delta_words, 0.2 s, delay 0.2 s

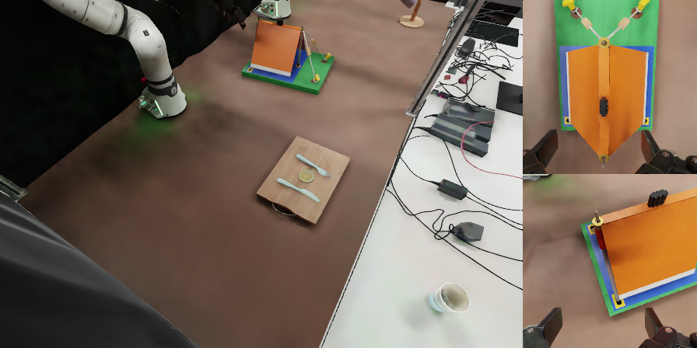R -122 577 1199, 32 88 35, 73 1 -68, 87. L 72 506 1279, 0 100 0, -40 0 -92, 87. Camera 845, -2 83 56, 100 2 0

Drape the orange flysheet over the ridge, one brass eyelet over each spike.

done
